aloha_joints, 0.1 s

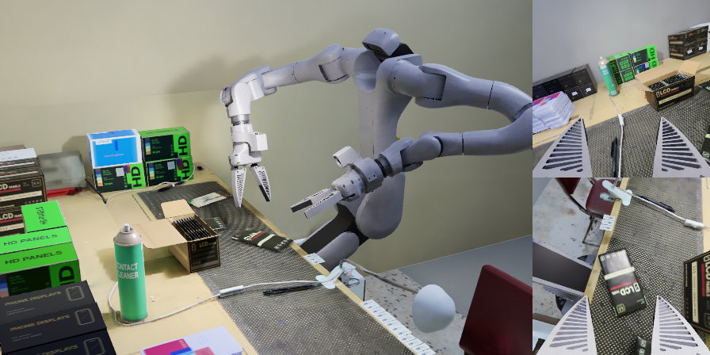R joints -24 -55 -68 -130 9 -49 72, 398 -30 114, -3 37 -93, 94 32 10, 106. L joints 167 44 -23 -166 -26 20 34, 361 264 193, 93 1 -37, -10 -95 -28, 119. Camera 950 1628 829, -32 -88 -34, -94 34 0
[2.918, 0.759, -0.401, -2.891, -0.458, 0.357, 0.592, 0.99, -0.412, -0.961, -1.179, -2.266, 0.152, -0.857, 1.262, 0.88]

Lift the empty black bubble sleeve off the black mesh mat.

[2.918, 0.759, -0.401, -2.891, -0.458, 0.357, 0.592, 0.99, -0.241, -0.835, -1.332, -2.115, 0.122, -0.733, 1.351, 0.88]
